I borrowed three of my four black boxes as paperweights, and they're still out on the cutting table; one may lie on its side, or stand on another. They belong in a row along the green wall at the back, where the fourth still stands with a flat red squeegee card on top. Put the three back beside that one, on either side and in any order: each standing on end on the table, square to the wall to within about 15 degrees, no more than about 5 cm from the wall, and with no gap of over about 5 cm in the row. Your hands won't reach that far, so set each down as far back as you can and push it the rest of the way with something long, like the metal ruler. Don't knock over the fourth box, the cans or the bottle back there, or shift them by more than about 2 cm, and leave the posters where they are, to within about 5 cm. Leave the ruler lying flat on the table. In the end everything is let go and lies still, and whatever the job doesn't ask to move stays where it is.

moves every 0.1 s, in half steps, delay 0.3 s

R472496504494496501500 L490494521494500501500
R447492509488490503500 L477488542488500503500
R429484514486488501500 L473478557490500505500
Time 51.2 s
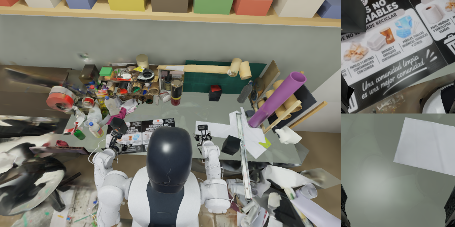C557 R566782394494557582600498508121e575779272 L419780377528559575593501464120e414767258

R429484514486488499500 L473478559490500505500
R425482516488486499500 L473478559488500505500e422476579
R429484516488488497500e502490570 L473478560488500505500e416462575
R427482516488488497500e506484574 L471482557489500509500
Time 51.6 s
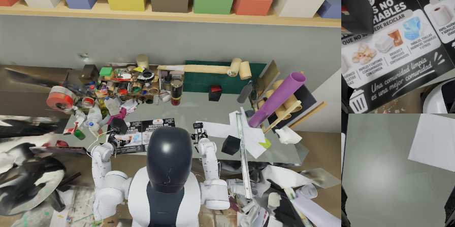C557 R555782395489565576599500515121e574779280 L414779385527566570594499465120e406767269

R429484516488486495500 L471482557489500507500
R429484516488486495500 L473480559488500505500e436444574
R429484514486488497500 L471478559486500505500e434430570
R443486515487488489500e592404609 L467482555487500507500
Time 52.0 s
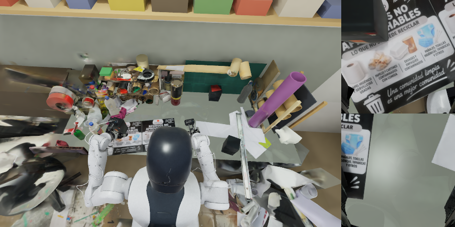C557 R541779397484572567597500523121e574776295 L409775396524573564594500465120e392761285

R443484517489486489500 L469482557489498507500
R439482519489486491500 L473480559486498505500e472438571
R435484518487488491500e499418586 L473478559486500505500e474430570
R433482516489488491500e485418582 L465478555489498507500
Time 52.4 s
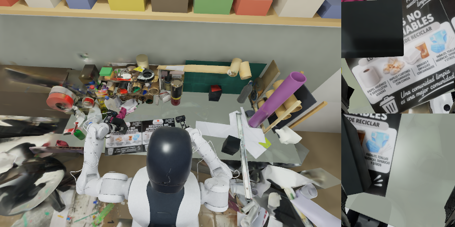C557 R525777399479580557595502532121e586763314 L403772407521580556594500466120e383751300

R435480518489488491500 L472480553488498505500
R433484516489488491500 L487486533e497462538
R433484516487488493500 L499492514e482464506
R461490509494494495500 L494500501
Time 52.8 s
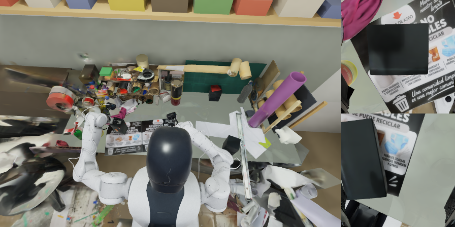C557 R512775401479586546592501540121e585748330 L397769418517586548594500467120e380740313

R469490511496496494500
R460494507492492495500e470452529 Le483476493
R458490508494492495500e468450529 Le479468492
R481492510498496496500 L492500499
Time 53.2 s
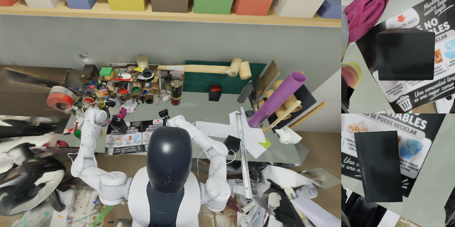C557 R501773404480590539589500546121e576739340 L396768421517587547594500467120e379735317

R482494506498496498500
R480496506496496496500e483466513
R478496502496496496500e483458515 Le483470493
R487494507 Le481468494
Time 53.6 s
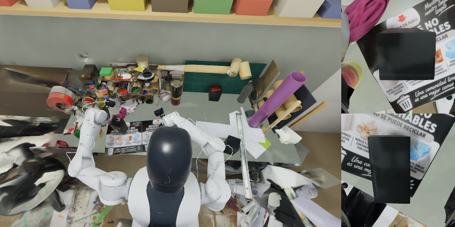C557 R494772405480592534587500550121e571731344 L396768421516587547594500467120e377732316

R488496505500498498500 L494500499
R488496503
R488496503498498498500e493462509
R488498501e493454511 Le490476495
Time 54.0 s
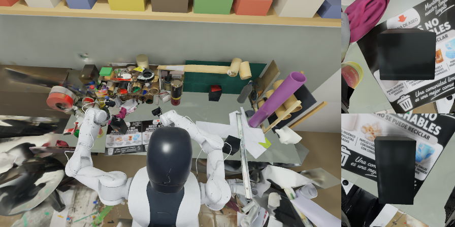C557 R490771405481593531585500552121e568726346 L396767421516587547594500467120e375729316

R497494508500500496500 Le488474495
R498498504 L496500498
hold
hold
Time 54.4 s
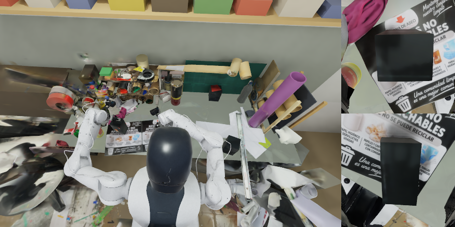C557 R488771405481594529585501553121e566721347 L396768421517587547594500467120e374727315

hold
hold
hold
hold
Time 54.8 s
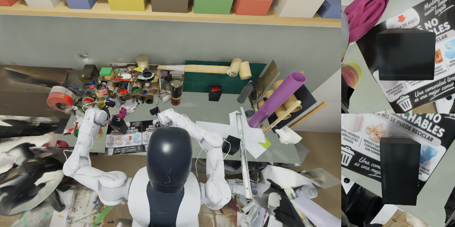C557 R488770406482594529585501553121e565720347 L396768421516587547594500467120e374726315

hold
hold
R496522504
R495544508
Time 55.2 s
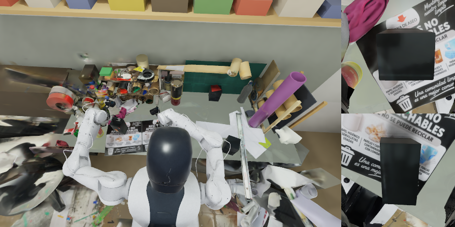C557 R488770406482594529585500553121e565720347 L396768421516587547594500467120e374726315

R495562506500502498500
R495566508e490514499
R493564507e488514499 L502520506
R499562510500504500500 L507542511e504504506
R497560506 L509556509e506508505
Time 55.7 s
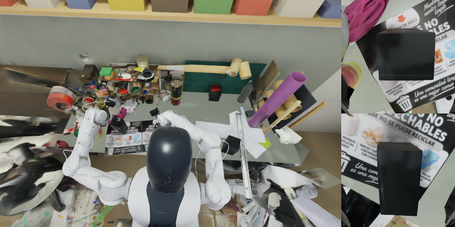C557 R486779408482594529585500553121e563724347 L396768421516587547594500467120e374726315

R498560502 L507554507
R498554500 L504548504
R500550498 L502550498
R500546498 L500548498
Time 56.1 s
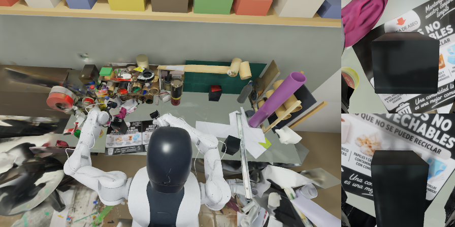C557 R486790410482594530586500551121e561727346 L397775424517586547594500467120e375727316

R500544498 L500546496
R500528498500500498460 L500530496498500500460
R500512498500500498460 L498514496498500500460
R500504498500500500460 L496508496498500500460
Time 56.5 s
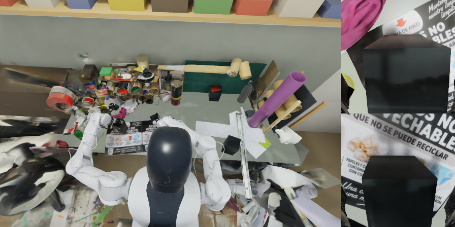C557 R485799410482594530586500551121e559731345 L397783424517586548594500467120e376729316

R498502496498500502460 L494508497498498500460
R498502496498500500460 L494508497498498502460
R498504496500500500460 L496508496
R503486490513500509490 L496492496
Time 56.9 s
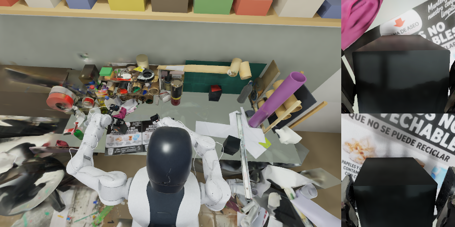C557 R486802410483594530586499551099e559733345 L398785424517586547594500466108e376730316

R507468483525500516490 L496476496
R512462477528498518490 L496462498
R514460473530498520490 L500452504504500498460
R516460471532500519490 L501464508504500498460
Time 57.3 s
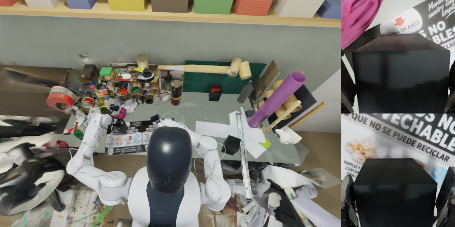C557 R486800409480591536586499551099e564734344 L398785423516587546594500467107e376730316

R517464468532500519490 L501478508504500500460
R517466466530498520490 L501488506502500500460
R519468464530498518490 L501490506
R521472464530500518490e555546437 L501490506
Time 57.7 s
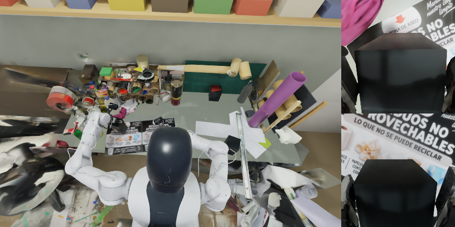C557 R489791404468577556586499551099e580739338 L397780423516587546594500467101e375728316

R521474464530500520490e550550430 L502490506
R525476462530502522490 L502492504
R525476458530500520490 L502494504
R523476460527500516490 L502496502
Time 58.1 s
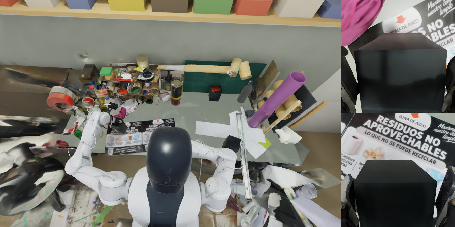C557 R492784398458557571586499551099e593746327 L397779423516587546595500467101e375728316

R519478466523500514490
R516478475519500512490e520524446
R511476483515500507490e511520459
R509474491510502505490
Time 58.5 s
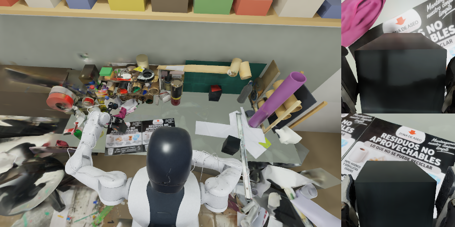C557 R497779390452535581586500551098e601752314 L397778424516587546594500467101e375728317

R506470496508500505490
R506472499508500505490
R504476500508500503490
R504478500506502503490
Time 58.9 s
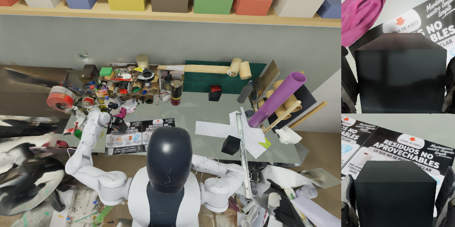C557 R499776386451526583586500551098e604755307 L397778424516587547594500467101e375728317

R504476500506502503490e501510484
R504476500508500503490e500512480
R504482500506500503490
R502486502
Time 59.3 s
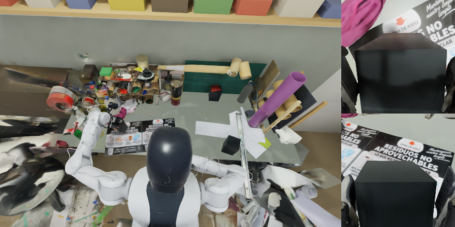C557 R499774385450523584586500551098e605755306 L397778424516587547594500467101e375728317

R500486504
R500486504
R500486504
R500486504
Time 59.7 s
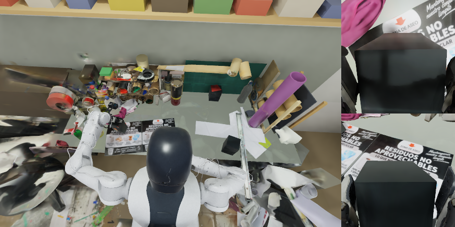C557 R500773385450521584586501551098e605756303 L397778424516587547594500467101e375728317

R500490504
R500492502
R500494502
R500496502
hold
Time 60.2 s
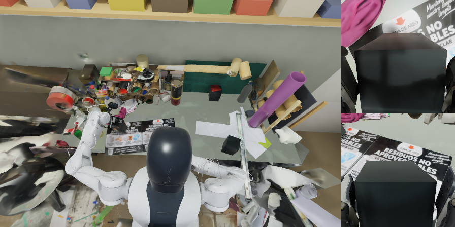C557 R500772385450520584586500551098e605756303 L397778424516587547594500467101e375728317

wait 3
R520500520502504500490 L526500500500506500490
R539500539502508502490 L554500499500512500490
R554504550502510500490 L572502498500518500490
R554506550502510500490 L574504496500518500490
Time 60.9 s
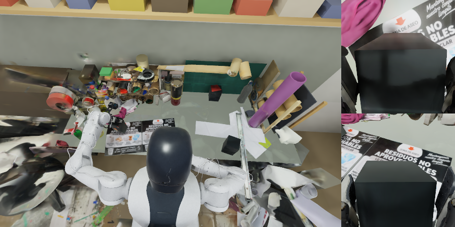C557 R500771386450519585586500551098e605756303 L398778424517587546594500467101e376728317

R556506549502510502490e507502483 L572502498500516500490
R556506549502510502490e505504484 L574502498500516500490
R556510547502510502490 L574502498500516500490
R554508548502510502490 L574502496500518500490
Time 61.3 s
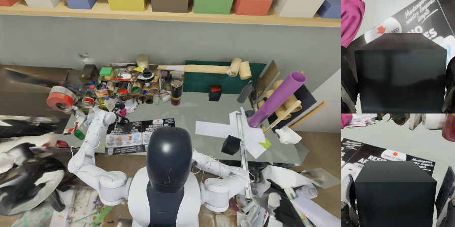C557 R510770395455516588589500546098e607754302 L411778423522587545590500457101e378730319

R556508549502510500490 L574502496500518500490
R554506550502510500490 L572502498500516500490
R557504551504512502490 L574502498500518500490
R555500552504510502490 L574502496500518500490
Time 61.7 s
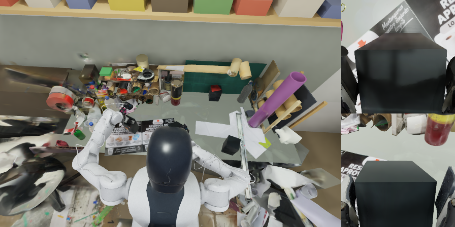C557 R520771405461513591592500540098e608754300 L426778423527587542585500447101e381732323

R552502550502510502490 L574500496498516500490
R552500550504510502490e490510503 L574500496498516500490
R553500552504510502490e488512503 L574502500500518500490e522494528
R554504550502510502490 L572504498500518500490e522492528
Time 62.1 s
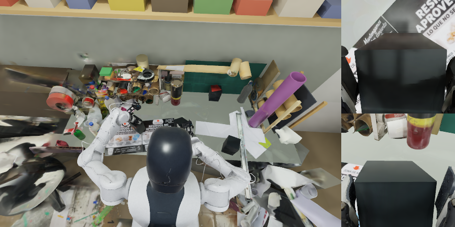C557 R531771416467510594594500533098e608754301 L440778422531587539578500437101e386734328

R554506548502510502490 L570502498500516500490
R555500552504510502490 L572502498500516500490
R555500552504510502490 L572502496500516500490
R555500552504510500490 L572502496500516500490
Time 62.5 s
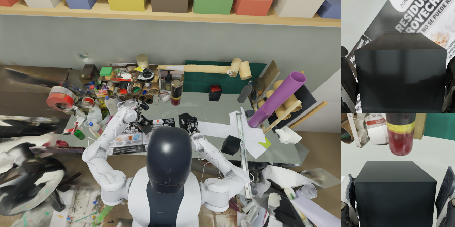C557 R542771426473507596596500527098e606755302 L455777422536587535570500428101e392734334

R553500552504510500490 L572502496498518500490
R553498552504510502490 L572502496498518500490e537488531
R555498552504510502490 L572502498500516500490e537486529
R555498552504510502490e476508522 L570502498500516502490
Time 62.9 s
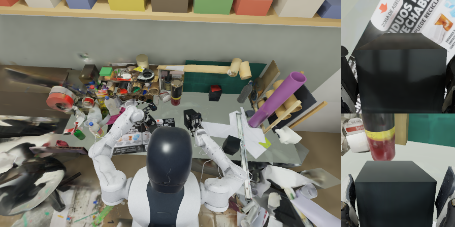C557 R552772436480504598598499520098e603756306 L469777422540587531561500421101e399735339

R555498552504510502490e472508524 L572502496500516500490
R554500550504510502490 L572500496500516500490
R556500549504510502490 L572502498500516500490
R555498552504510502490 L572502498500516500490
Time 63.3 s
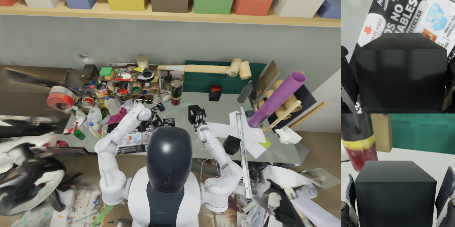C557 R563772446486501599599499514098e599756311 L484777421543587525551500414101e407733345

R555496552504512500490 L572502496500516500490
R555496552504512500490 L572502496500516500490e554478522
R548506544504508502490 L572502496498516500490e558476521
R541514537506508501490 L570500498500518502490
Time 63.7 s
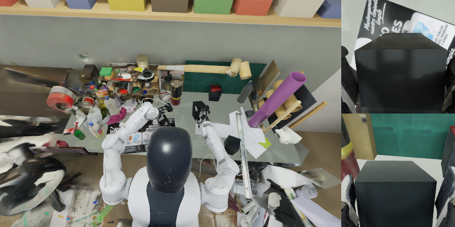C557 R574772456493498600600499507098e594756318 L498777421546587521541500409101e418732349

R525528510510506501490 L572500498500516502490
R509536489512502501490 L568502496500514500490
R501532488 L542502498500510500490
R502526474508500499490 L532510499500508502490
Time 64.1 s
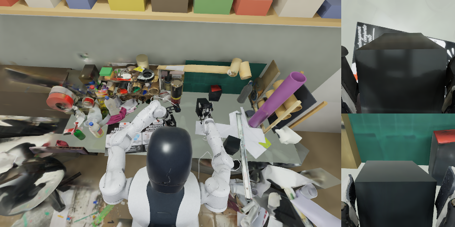C557 R582774464498492600600500502098e587753325 L513777420548587515530500405101e429728353

R501516464516500501490 L532516499500508502490
R503524462514500501490 L538514495498508500490
R504518476508500499490 L524510498
R500518480 L510514499
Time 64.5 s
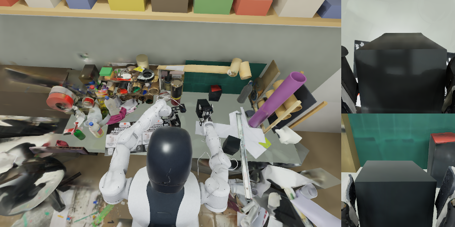C557 R583777460499483598600500501098e583755325 L522778420549587512523500403101e438726354

R500520480 L504520498
R502520480498500500490 L504522496
R505522484 L504520496498502500490
R505522486 L506518496
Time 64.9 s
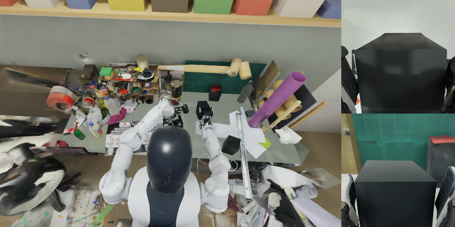C557 R583778456498476597600499502098e584758323 L526779420549587510521500402101e444725354

R505522486498502500490 L504518496
R507522485 L503518494
R507522485 L504518496500502502490
R505520490 L501516494
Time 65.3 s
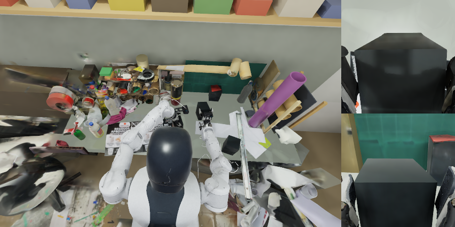C557 R582779453498475597600499502098e585759320 L526782420549586510520500402101e445725354

R505518494496500500523 L498516494498502502520
R506518496496500500523 L498514494498502502520
R506516496496502500519 L498514496498500502516
R506516496 L498512496
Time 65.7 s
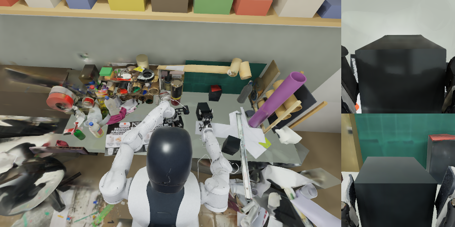C557 R582779452498474597600499502099e586760319 L527783420550586510519500402102e446726354

R504516496 L498512494
R504512498 L498510496
R502508498 L498506498
R500506498
